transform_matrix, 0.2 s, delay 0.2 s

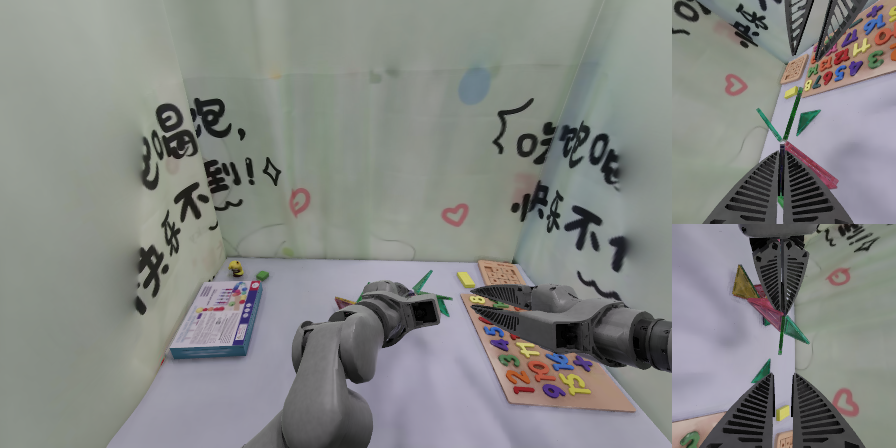R 282 -266 176, 78 35 -52, 55 -1 83, 23. L 330 -129 141, 75 -45 -49, -62 -20 -76, 4. Base. Camera -120 24 584, 87 0 -50, 0 -100 0
right matrix: -0.285 0.552 0.784 0.282 0.938 -0.008 0.347 -0.266 0.198 0.834 -0.515 0.176; gripper: 0.023
left matrix: -0.245 -0.617 0.748 0.330 -0.868 -0.204 -0.453 -0.129 0.432 -0.760 -0.485 0.141; gripper: 0.004
base: 0.000 0.000 0.000

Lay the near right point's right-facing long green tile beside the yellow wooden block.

right matrix: -0.263 0.567 0.781 0.268 0.935 -0.051 0.352 -0.245 0.240 0.822 -0.516 0.187; gripper: 0.024
left matrix: -0.246 -0.617 0.748 0.330 -0.868 -0.204 -0.453 -0.129 0.432 -0.760 -0.485 0.141; gripper: 0.000
